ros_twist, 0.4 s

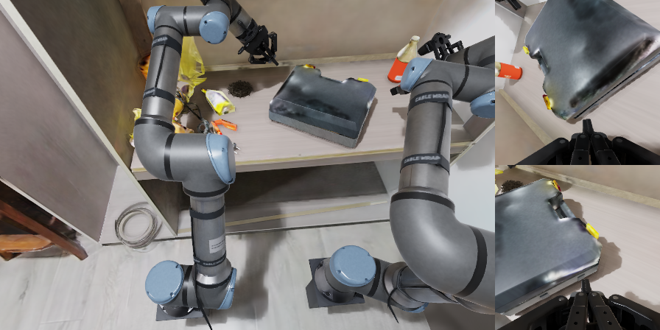R 454 -476 139, 49 36 -79, 52 -85 -7, 0. L 649 -121 139, -5 -65 -76, -32 73 -60, 1. Camera -184 24 708, 57 -2 -82, -7 -100 -3

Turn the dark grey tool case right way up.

right_twist: {linear: {x: 0.014, y: 0.009, z: -0.034}, angular: {x: 0.00, y: -0.01, z: 0.02}}
right_gripper: {position: 0.000}
left_twist: {linear: {x: 0.005, y: -0.024, z: -0.056}, angular: {x: 0.04, y: 0.04, z: 0.00}}
left_gripper: {position: 0.000}
